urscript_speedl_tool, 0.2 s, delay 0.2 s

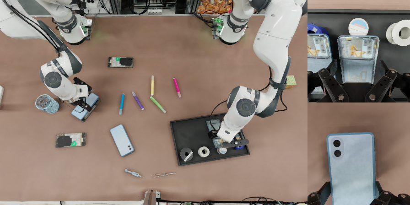R -421 1030 347, 0 100 0, 84 0 -54, 77. L 340 1010 166, 1 99 -14, -99 -1 -16, 84. Camera 1063, -1 94 34, 100 1 0

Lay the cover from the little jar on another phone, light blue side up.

speedl(in_tool([-0.002, -0.001, -0.002, 0.00, 0.00, 0.00]), a=5) # right
rq_move(103) # right
speedl(in_tool([0.000, 0.000, 0.000, 0.00, 0.00, 0.00]), a=5) # left
rq_move(0) # left
